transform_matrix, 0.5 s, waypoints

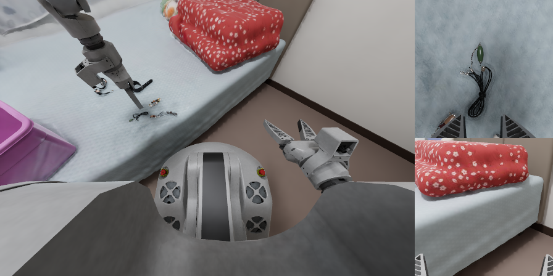R 287 -258 121, 94 0 -34, 0 -100 1, 119. L 437 356 68, 0 0 -100, 79 62 0, 36. Base. Head 0 62. Camera 35 25 482, 46 0 -89, 0 -100 0
right matrix: 0.343 0.003 0.939 0.287 0.009 -1.000 0.000 -0.258 0.939 0.008 -0.343 0.121; gripper: 0.119
left matrix: -0.617 0.787 0.001 0.437 0.787 0.617 -0.002 0.356 -0.002 0.000 -1.000 0.068; gripper: 0.036
base: 0.000 0.000 0.000
head: 0.000 1.087

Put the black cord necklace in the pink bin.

right matrix: 0.342 0.003 0.940 0.287 0.009 -1.000 0.000 -0.258 0.939 0.008 -0.342 0.121
left matrix: -0.600 0.800 -0.001 0.421 0.800 0.600 -0.001 0.372 0.000 -0.001 -1.000 0.040
base: 0.000 0.000 -0.001
head: 0.000 1.086
